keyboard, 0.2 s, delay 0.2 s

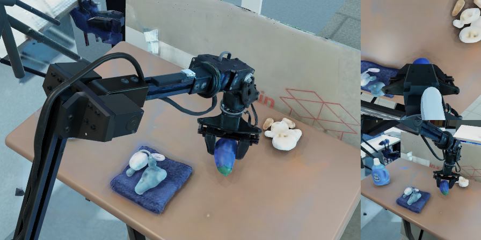R 76 608 518, -3 100 -4, 98 2 -20, 35. Camera 655, 0 72 69, 100 0 0

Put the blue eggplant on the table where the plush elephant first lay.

> d1 r1 x8
